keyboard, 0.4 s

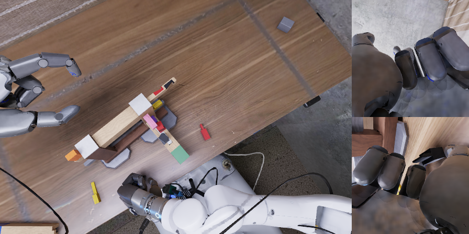R -111 751 -44, -2 87 50, 100 2 1, 40, tips -25 -139 237, -22 -185 237, -4 -138 138, 19 -142 130, 32 -145 124. L -154 321 108, 85 52 10, 9 -33 94, 42, tips -51 142 230, -49 191 231, -18 138 131, 4 142 127, 22 144 123. Camera 768, 0 98 21, 100 0 0

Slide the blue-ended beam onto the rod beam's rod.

R> r2 i1 x40 thumb 4 -10 -5 index 5 12 -5 L> z2
